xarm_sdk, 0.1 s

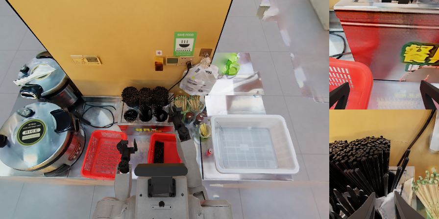R 620 -54 310, 93 32 -19, 27 -93 -23, 23. L 438 251 164, 92 2 -38, 2 -100 1, 89. Camera 62 -15 1444, 44 0 -90, -1 -100 -1
right.set_servo_cartesian([619.6, -53.7, 309.5, -128.7, -72.8, -33.8])
right.set_gripper_position(221)
left.set_servo_cartesian([438.1, 251.2, 163.6, 179.2, -67.4, 2.0])
left.set_gripper_position(839)

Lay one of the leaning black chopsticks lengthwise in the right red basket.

right.set_servo_cartesian([650.0, -47.2, 301.0, -126.0, -73.6, -36.6])
right.set_gripper_position(220)
left.set_servo_cartesian([439.1, 249.2, 164.6, 179.2, -67.4, 2.0])
left.set_gripper_position(838)
